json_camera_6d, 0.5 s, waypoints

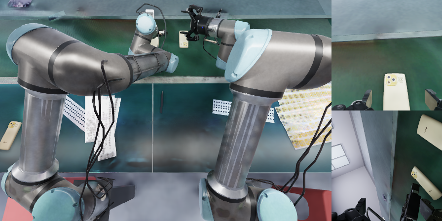R 79 -438 829, -74 -41 53, -1 80 60, 88. L -70 -432 957, 4 -29 96, 100 4 -3, 87. Camera 769, -1 -39 -92
{"right": {"position": [0.079, -0.438, 0.829], "rotation": [0.671, -0.437, 0.599, -0.014, 0.800, 0.599], "gripper": 0.088}, "left": {"position": [-0.070, -0.432, 0.957], "rotation": [0.030, -0.957, -0.287, 0.999, 0.039, -0.025], "gripper": 0.087}}

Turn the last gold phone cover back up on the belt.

{"right": {"position": [0.079, -0.438, 0.829], "rotation": [0.671, -0.437, 0.599, -0.014, 0.800, 0.599], "gripper": 0.088}, "left": {"position": [-0.070, -0.433, 0.948], "rotation": [0.029, -0.957, -0.288, 0.999, 0.038, -0.025], "gripper": 0.088}}
